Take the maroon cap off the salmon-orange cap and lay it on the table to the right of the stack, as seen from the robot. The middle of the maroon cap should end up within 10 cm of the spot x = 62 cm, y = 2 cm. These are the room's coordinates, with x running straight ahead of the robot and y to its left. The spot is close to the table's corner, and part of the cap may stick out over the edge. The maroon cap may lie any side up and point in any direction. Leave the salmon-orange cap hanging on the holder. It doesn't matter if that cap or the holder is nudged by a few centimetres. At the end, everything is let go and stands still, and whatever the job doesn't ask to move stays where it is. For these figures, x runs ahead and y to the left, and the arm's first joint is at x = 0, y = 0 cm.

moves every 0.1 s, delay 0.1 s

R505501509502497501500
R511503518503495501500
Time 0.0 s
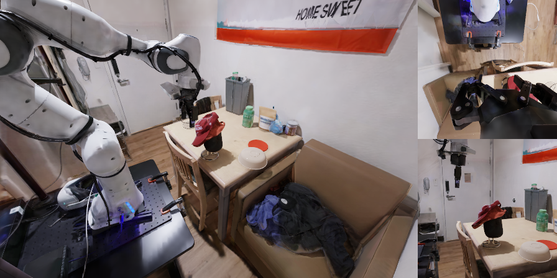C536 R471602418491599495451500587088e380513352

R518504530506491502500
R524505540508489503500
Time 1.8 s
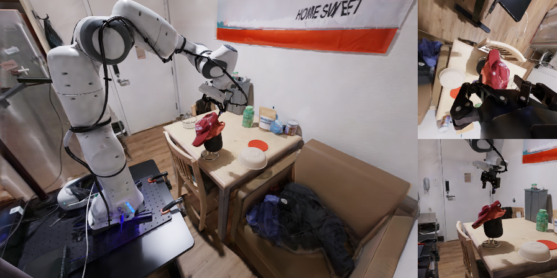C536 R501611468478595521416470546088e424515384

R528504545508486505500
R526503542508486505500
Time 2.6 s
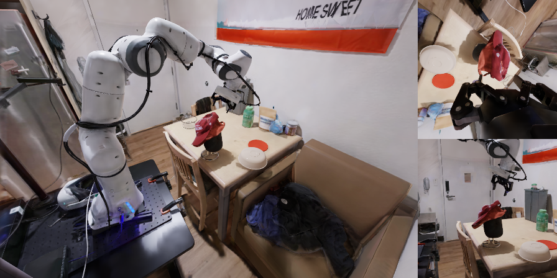C536 R512614486470592526411463527088e440526396

R508496513504495503500
R507497512504495503500
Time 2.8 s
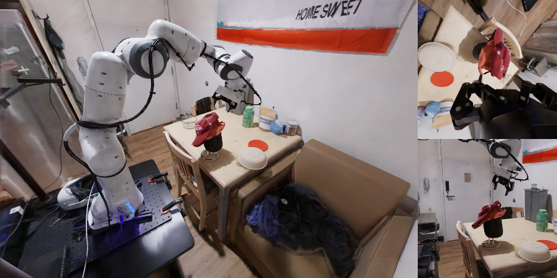C536 R513614488469591527411463525088e441527397

R507497511503495503500
R507497511503495503500
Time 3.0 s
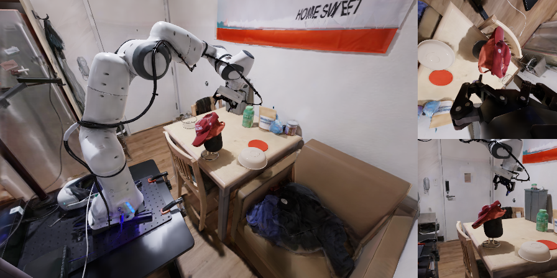C536 R514614489469591527410462523088e442529398

R506497511503496503500
R505497508503496503500
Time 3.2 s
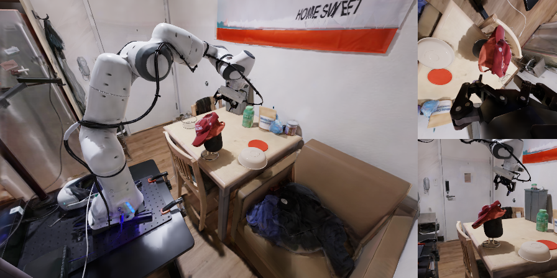C536 R515615490468591527410462522088e444530399

R503496505503497503500
R502495503502498503500
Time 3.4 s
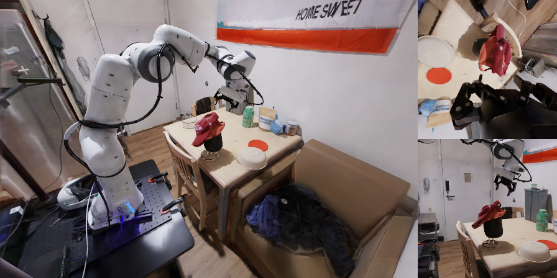C536 R515615491468591527410462521088e444531400

R501495502502498502500
R500495501502498502500
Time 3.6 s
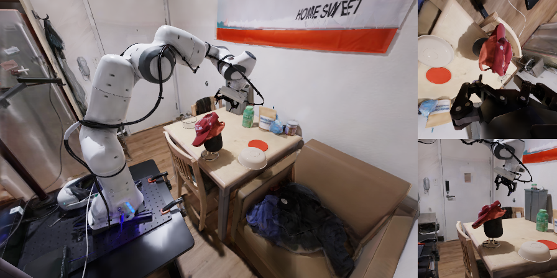C536 R516615491468590528410461521088e445531400

R500495501502498502500
R500496501501498502500
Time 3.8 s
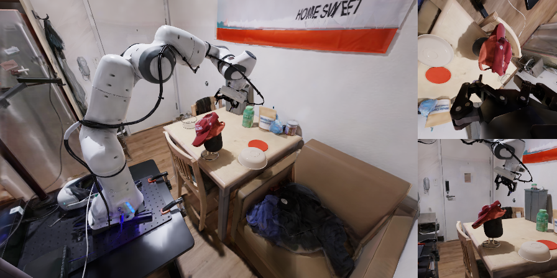C536 R516614491467590528410461520088e445531400

R501498501
hold
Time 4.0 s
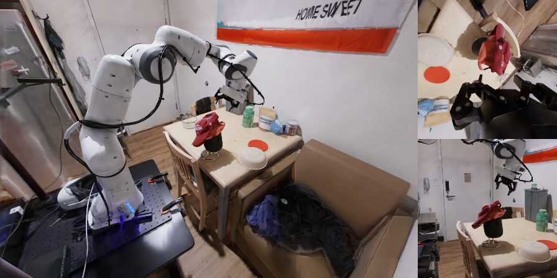C536 R516614491466590528410460519088e445532400

hold
hold
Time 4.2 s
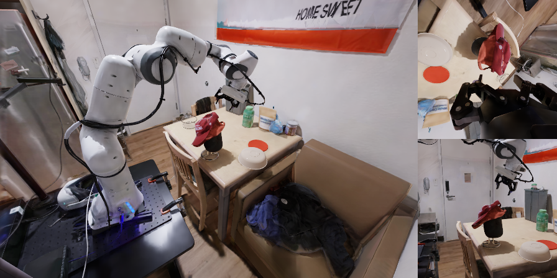C536 R516614492465589528411459519088e446532400

hold
hold
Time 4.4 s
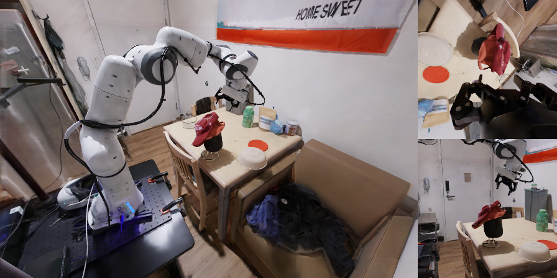C536 R516614492465589528411459519088e446532400

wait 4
R493509501
R486518503500499500500
R479530506
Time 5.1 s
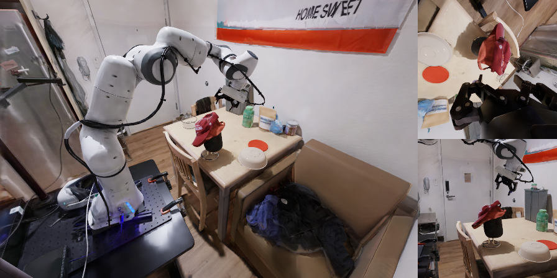C536 R515614492465589528411459518088e446532400

R477537508501499499500
R481534508
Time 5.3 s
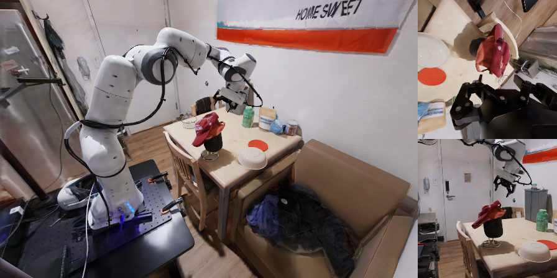C536 R512618493463589527411457517088e446532401

R484530508
R488526507501500497500
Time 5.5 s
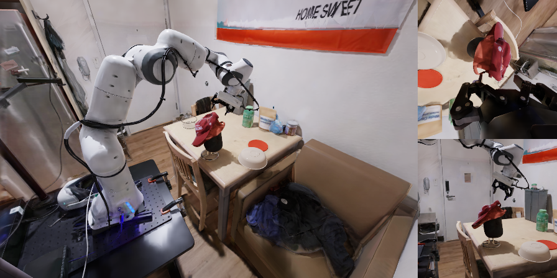C536 R508624494462589527411457516088e445532401

R491523506501500497500
R494518505501501497500
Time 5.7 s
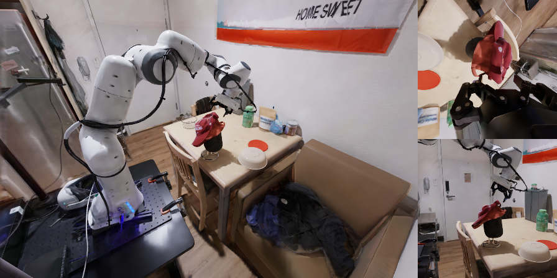C536 R507626495462589527411457516088e445532402

R496516505501501497500
R497514505501501497500
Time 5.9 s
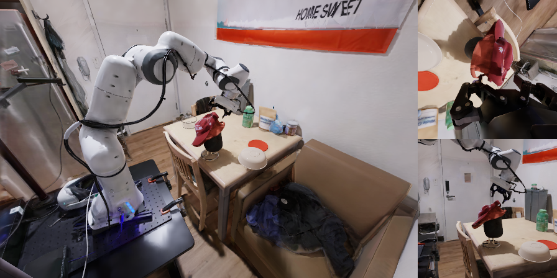C536 R506629495462589526411457516088e445533402

R497514505501501497500
R497514505501501497500
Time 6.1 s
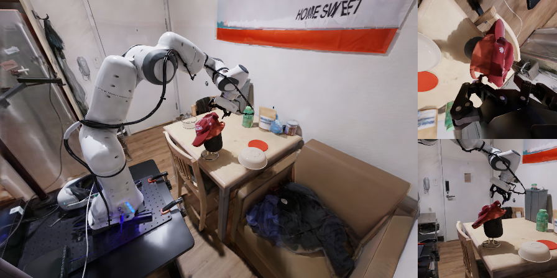C536 R505630496462589526411457516088e445533402

R498514505501501497500
R498514505501501497500
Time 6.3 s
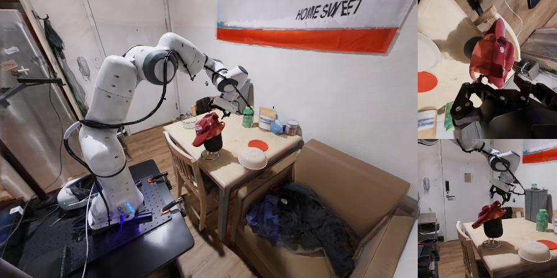C536 R504631496462589526411457516088e445533403

R498512504501501497500
R499509504501501497500
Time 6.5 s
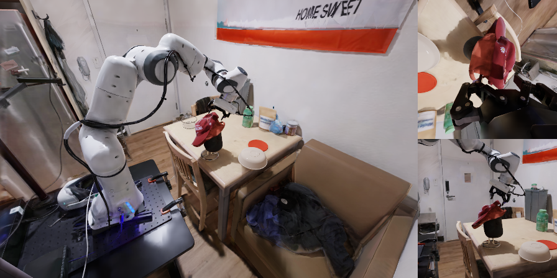C536 R504633497462589526411457516088e445533403

R500507503501501497500
R501505503502501497500
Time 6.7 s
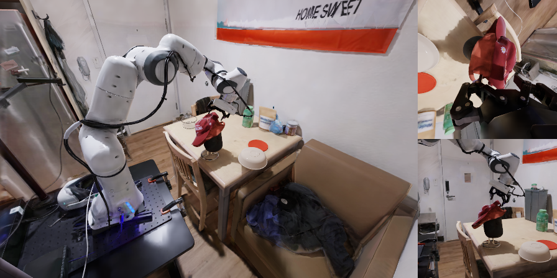C536 R504633497462589526411457516088e445534403

R501505502502501497500
R501505502501501497500
